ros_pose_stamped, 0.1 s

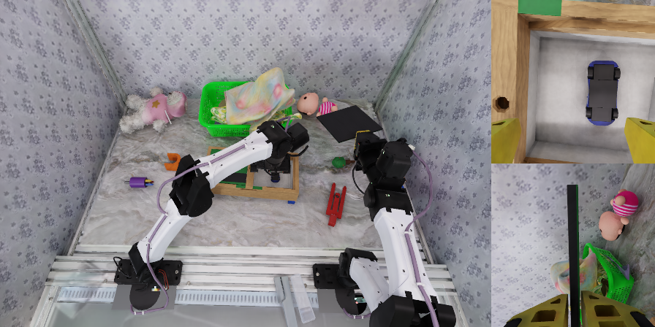R 333 -321 276, 98 3 -20, -19 -14 -97, 6. L 321 -67 112, 30 5 -95, 1 -100 -5, 74. Camera -171 -8 869, 56 2 -83, 3 -100 -1
right_pose: {position: {x: 0.3334, y: -0.3214, z: 0.2762}, orientation: {x: -0.591, y: 0.500, z: -0.471, w: 0.423}}
right_gripper: {position: 0.0058}
left_pose: {position: {x: 0.3206, y: -0.0671, z: 0.1118}, orientation: {x: -0.988, y: 0.000, z: -0.151, w: 0.026}}
left_gripper: {position: 0.0740}

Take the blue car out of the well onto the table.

right_pose: {position: {x: 0.3336, y: -0.3214, z: 0.2760}, orientation: {x: -0.591, y: 0.500, z: -0.470, w: 0.423}}
right_gripper: {position: 0.0000}
left_pose: {position: {x: 0.3118, y: -0.0905, z: 0.1087}, orientation: {x: -0.985, y: 0.045, z: -0.169, w: -0.007}}
left_gripper: {position: 0.0744}
